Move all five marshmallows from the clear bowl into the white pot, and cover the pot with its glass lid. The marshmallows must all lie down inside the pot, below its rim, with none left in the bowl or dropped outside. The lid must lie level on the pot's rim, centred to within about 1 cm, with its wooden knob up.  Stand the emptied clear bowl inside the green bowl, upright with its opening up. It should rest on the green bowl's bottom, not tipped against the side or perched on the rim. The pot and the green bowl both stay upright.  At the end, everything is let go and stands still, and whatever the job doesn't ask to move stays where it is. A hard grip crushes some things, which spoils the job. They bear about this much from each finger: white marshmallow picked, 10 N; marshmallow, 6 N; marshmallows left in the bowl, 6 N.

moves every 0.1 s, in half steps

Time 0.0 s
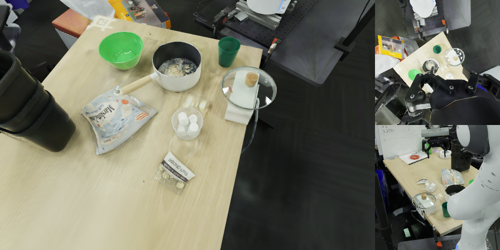C562 R538544373498599511564510423089e593467473

R491512486499504504500
R481524473498508509500
R469542457495516515500
R458554445497520519500
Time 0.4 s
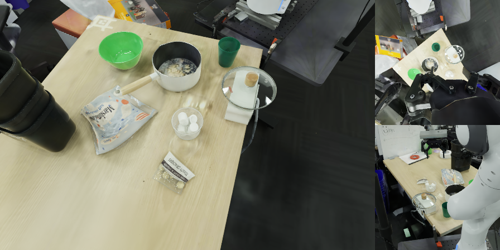C562 R536548369495600508560509421089e592467471

R453558444497520521500
R449558440497522521500
R445558439497524521500
R442558436496524523500
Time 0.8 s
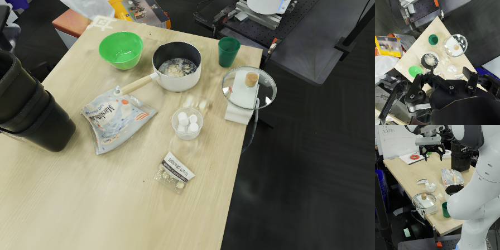C562 R530557360486599507550513414089e588466464

R456538454497518516500
R457536449497518516487
R452534442497520519487
R446540434494522522489
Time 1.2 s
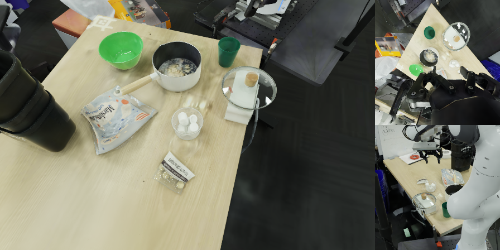C562 R525564354479597507540515410077e582467457

R444550427494522522484
R442556423494524522485
R441558422494524522488
R455540439494518516500
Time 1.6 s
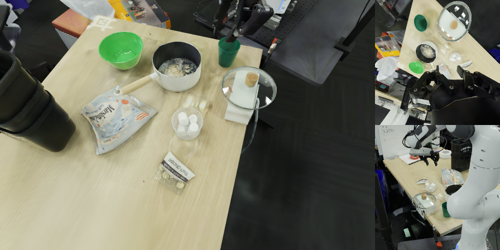C562 R518573345469595507529516406061e575469447

R456540441494518516484
R453542438494520519484
R448548431494522522488
R451558426493524523479
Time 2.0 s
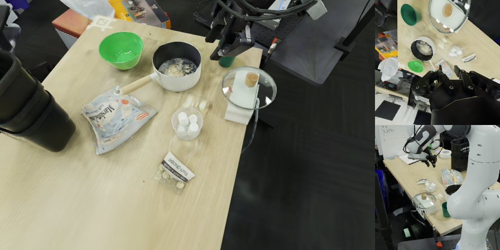C562 R512579338461592508517516403044e568472439

R451566423492526522483
R449570421492526522485
R459548441494518516494
R458550445496518517500
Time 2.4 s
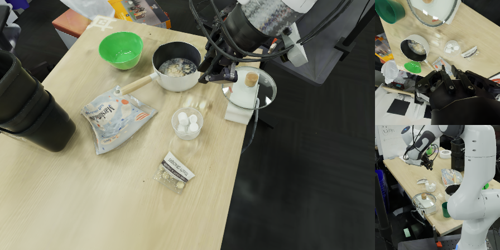C562 R508590330454588509506513401028e561478428

R457550446496522520500
R452558442495524524500
R455568442495526527500
R455578442495528527500
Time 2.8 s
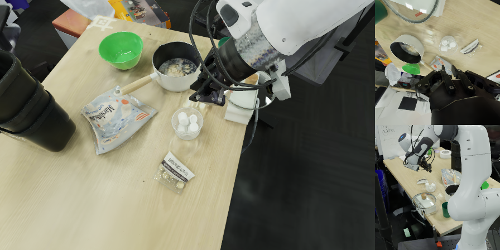C562 R503599323446584511493509401028e558486419

R456580444495528527500
R464554456497520521500
R466548460499518520500
R468540467497518519500
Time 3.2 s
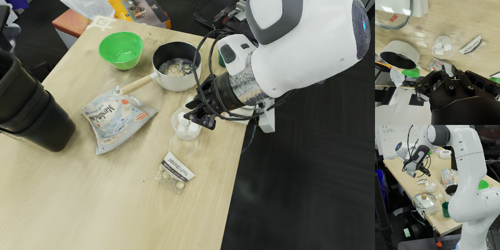C562 R500610318441579515482506402028e556495409

R468538470497516519500
R473536474497514519500
R476532476498512517500
R480520480499510513500
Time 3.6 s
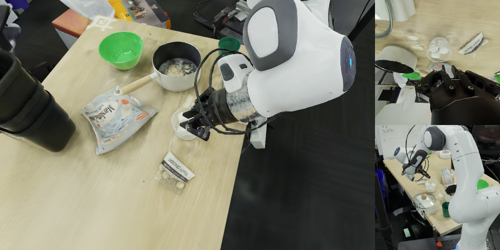C562 R497616316437576518476503403028e556502404

R482514481501508511500
R482508484501506511500
R482508487501506511500
R484510488501506511500
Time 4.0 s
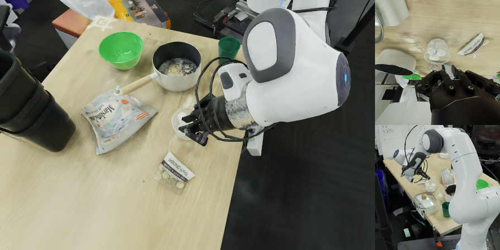C562 R497619315436575519473502404028e556505401

R484512488501506511500
R484510488501506511500
R485504490499504510500
R487498491501502508500
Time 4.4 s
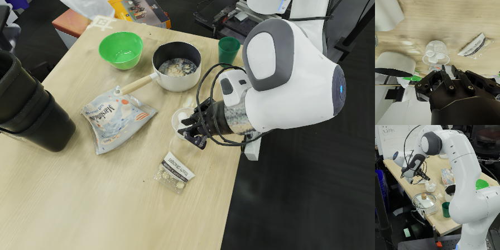C562 R496622314435573520471501404028e557508399

R488494492502502507500
R488492492502502507500
R490490494502502507500
R491494495
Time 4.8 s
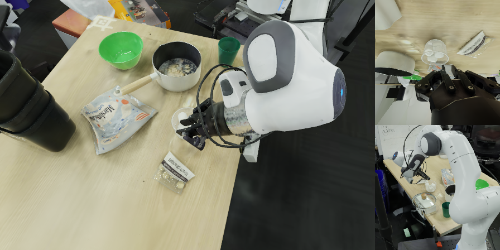C562 R495621313434572521470500405028e557509399

R495498496
hold
hold
hold
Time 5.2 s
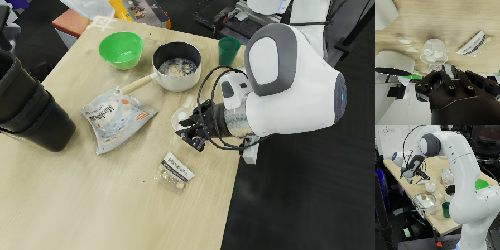C562 R495621313433571522470500405028e557510398

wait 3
R497510500500504500500
R494522498498508499500
R494524498498508499500
R497524497500506497500
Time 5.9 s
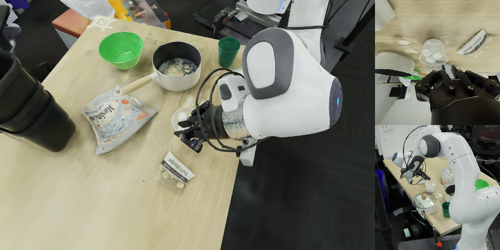C562 R494622313433571523468500405028e557511397

R501518498
R504512498
R504510498
R506508500
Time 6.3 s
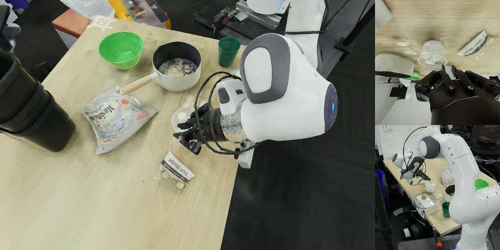C562 R493624313433570523467500406028e556513397

R504512501
R504514501
R504522501
R504526501
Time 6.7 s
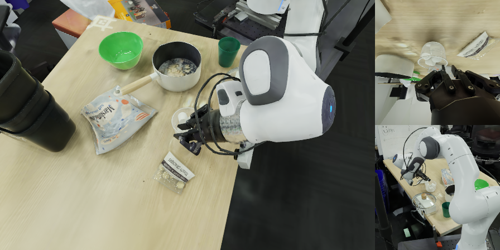C562 R493626313433571524467500406028e556514396

R506530502
R507530504
R507522501
R504514498
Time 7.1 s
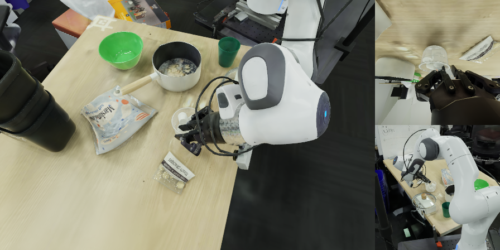C562 R494629314433570525466501406028e556516395

R502508494
R502504494
R502504494497500497473
R503506497497500497473
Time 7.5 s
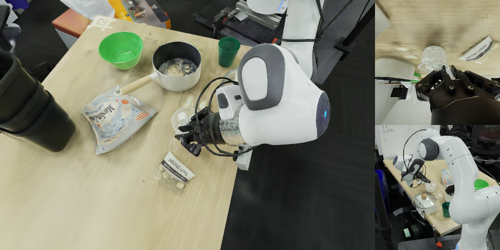C562 R494629313433571524466500406020e556516395

R503506500498500499476
R504506501500500497485
R503504503501500498494
R503504503500500497495
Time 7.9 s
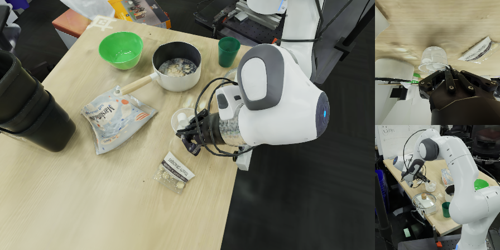C562 R494630313433571524466500406006e556516395

R503504503500500497495
R503504503
R503502503
R503502503
R504502501
R503486508500504497495
R503470515500506494495
R502442544495516485495
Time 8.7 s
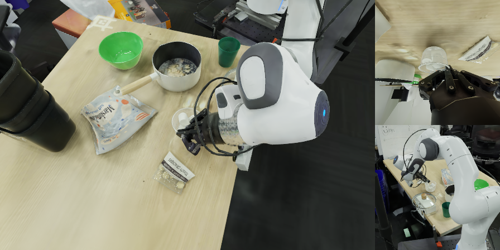C562 R494629313435572524465499406006e556516395

R498412570493524478495
R492388601490528472495
R489374623487528470495
R495400604491518479495
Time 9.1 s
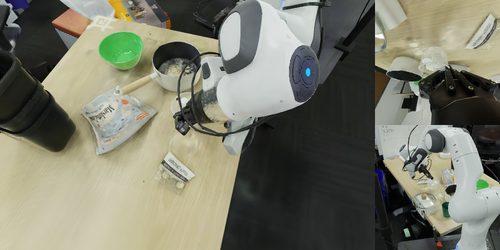C562 R492618323450582528449499414006e552504404

R502418602492514482495
R511436600493514483495
R513444604492516482495
R510454583493510486495
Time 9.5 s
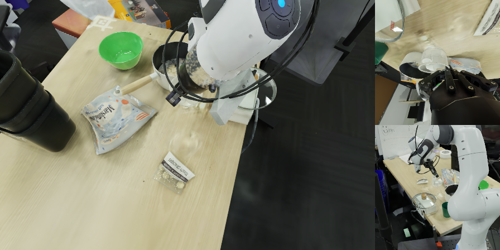C562 R491610335461588528441499419006e551493414

R503454588492510485495
R501454594489514482495
R500458595487514481495
R492460604484516481495
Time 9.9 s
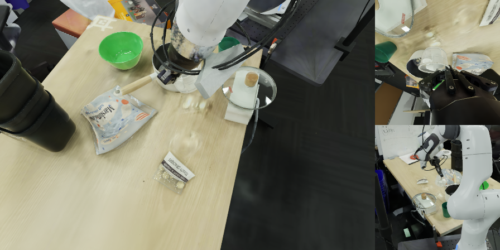C562 R489607343471592525435500424006e551486422

R491462608481518479495
R497468595484516481495
R493474597482516481495
R494480593482516481495
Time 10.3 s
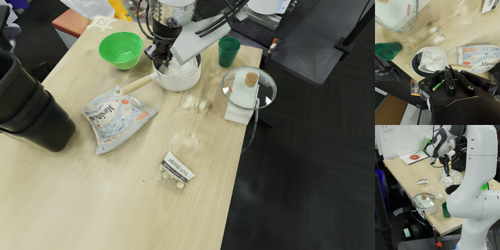C562 R485604355484597517426500432006e551480432

R499484584483512483495
R497484580483510486495
R501486569485508487495
R504486562488508490495
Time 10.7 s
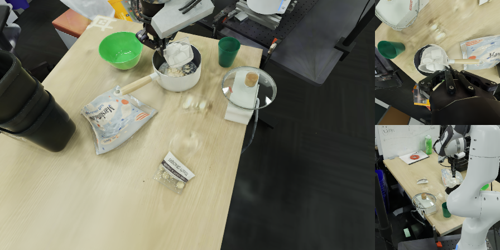C562 R481604366495600506420499440006e551477439

R507488553489506491495
R509488545491504492495
R512488535497500495495
R513488530497500495495
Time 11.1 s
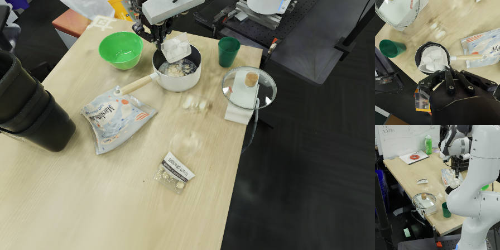C562 R480604371499600501418499443006e551476442

R515490529495500496495
R513492530494500495495
R512492535492502493495
R512492532494502492495
